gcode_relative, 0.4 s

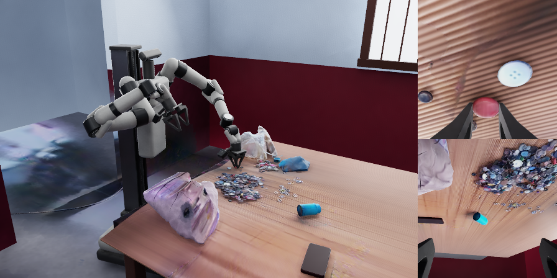R 279 -248 310, 56 0 -83, -2 100 -2, 89. L 441 77 6, 7 -1 -100, -82 57 -6, 22. Camera 909 -1657 811, -32 88 -34, 94 34 0

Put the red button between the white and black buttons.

T2 G91 G1 X0.0 Y-0.3 Z0.3 A0.1 B-0.4 C0.3 S34.0
